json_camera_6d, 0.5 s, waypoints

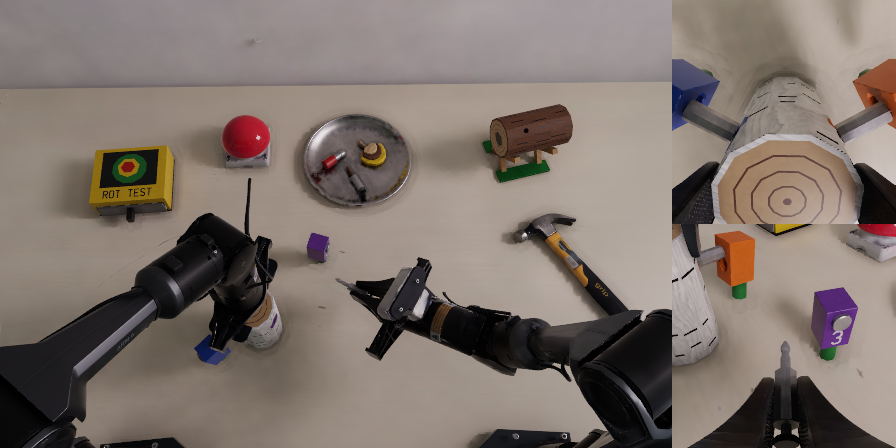R 39 104 819, -77 -22 60, 51 -78 37, 11. L -127 122 784, 1 44 90, 34 -85 41, 70. Camera 876, 0 -43 -90
{"right": {"position": [0.039, 0.104, 0.819], "rotation": [-0.381, -0.591, -0.711, 0.513, -0.775, 0.369], "gripper": 0.011}, "left": {"position": [-0.127, 0.122, 0.784], "rotation": [-0.942, -0.298, 0.154, 0.335, -0.849, 0.408], "gripper": 0.070}}

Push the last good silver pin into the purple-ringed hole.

{"right": {"position": [0.001, 0.145, 0.790], "rotation": [-0.386, -0.537, -0.750, 0.381, -0.833, 0.400], "gripper": 0.000}, "left": {"position": [-0.127, 0.122, 0.784], "rotation": [-0.942, -0.298, 0.154, 0.335, -0.849, 0.407], "gripper": 0.050}}
